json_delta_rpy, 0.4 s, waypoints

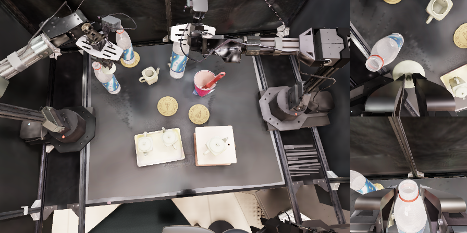R 256 -44 293, 78 20 -60, 7 -97 -23, 33. L 158 242 260, 0 4 -100, -48 -87 -3, 8. Camera -273 28 933, 30 -2 -95, -10 -100 -1

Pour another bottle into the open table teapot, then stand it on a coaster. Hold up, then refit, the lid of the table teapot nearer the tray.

{"right": {"position": {"x": -38.2, "y": 127.6, "z": -37.4}, "rotation": {"roll": 9.8, "pitch": 9.9, "yaw": 16.7}, "grip": 0.00}, "left": {"position": {"x": -17.7, "y": 16.3, "z": 17.6}, "rotation": {"roll": -2.5, "pitch": -0.3, "yaw": -1.0}, "grip": 0.00}}
